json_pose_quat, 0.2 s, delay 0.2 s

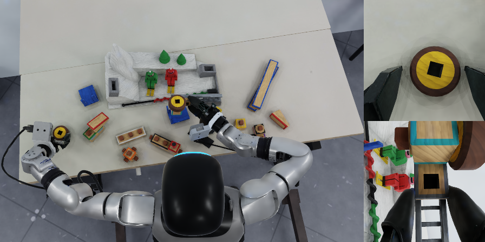R 318 -4 118, 69 72 -6, 19 -10 98, 31. L 261 431 24, 70 -12 -70, -15 -99 1, 65. Camera -32 36 1013, 31 -1 -95, -4 -100 0
{"right": {"position": [0.318, -0.004, 0.118], "rotation": [0.190, 0.340, 0.642, 0.660], "gripper": 0.031}, "left": {"position": [0.261, 0.431, 0.024], "rotation": [0.036, 0.921, -0.068, 0.383], "gripper": 0.065}}

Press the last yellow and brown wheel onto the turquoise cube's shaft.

{"right": {"rotation": [0.189, 0.341, 0.642, 0.660], "gripper": 0.017}, "left": {"position": [0.262, 0.428, 0.017], "rotation": [0.039, 0.922, -0.068, 0.378], "gripper": 0.066}}
